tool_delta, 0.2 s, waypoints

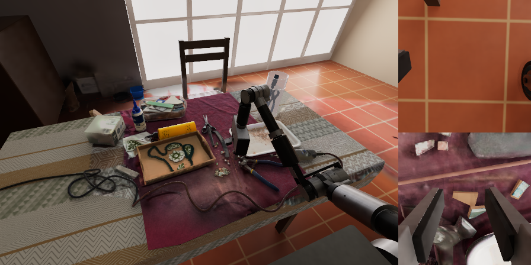R 161 623 567, -1 100 0, 3 0 100, 27. L -455 1040 -51, -13 94 33, 94 1 35, 82. Base. Head -21 41. Camera 656, 0 66 75, 100 0 0

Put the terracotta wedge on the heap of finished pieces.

R498500504500500502499 L499500500500500501500 B500500500 E500499
